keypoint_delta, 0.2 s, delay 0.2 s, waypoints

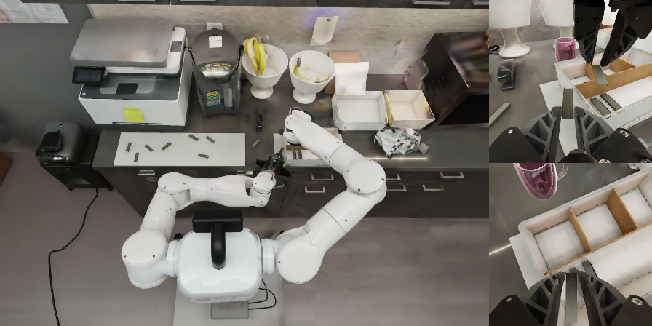R 245 1072 691, 17 92 36, 92 -2 -40, 11. L 169 1092 630, 37 40 84, 91 0 -41, 13. Camera 1167, 2 88 48, 100 -2 0

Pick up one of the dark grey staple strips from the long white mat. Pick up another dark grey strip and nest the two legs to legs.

R517500495502499497494500501 L520500500495498503505498499
